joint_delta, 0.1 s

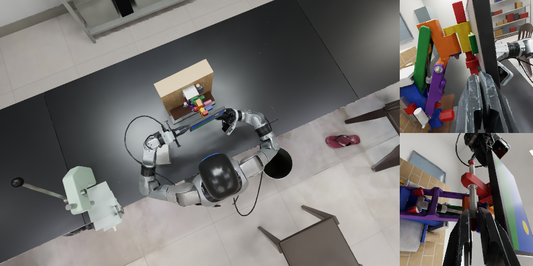R joints -16 -47 -3 -4 -86 -44 -54, 264 -101 204, 27 89 36, -73 -5 68, 8. L joints -41 57 -15 -15 -61 9 -57, 255 23 247, 0 -99 10, -96 -3 -28, 0. Camera 17 69 1189, 20 -8 -98, -41 -91 -1

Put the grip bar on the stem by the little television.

R499511505486505504521492
